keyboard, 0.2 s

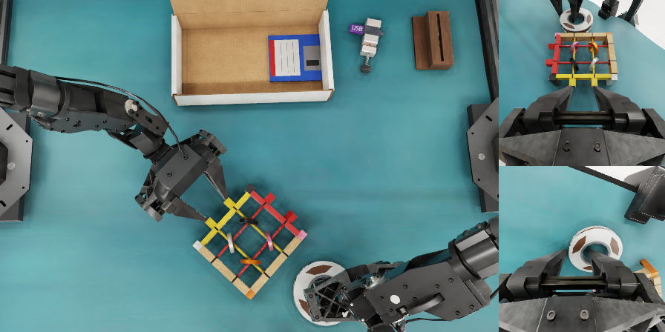R 153 749 -37, -1 100 1, -96 0 -27, 44. L -63 728 92, 56 65 -52, -67 0 -74, 41. Camera 766, 0 98 21, 100 0 0

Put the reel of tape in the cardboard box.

R> x44 L> a5 r7 w4
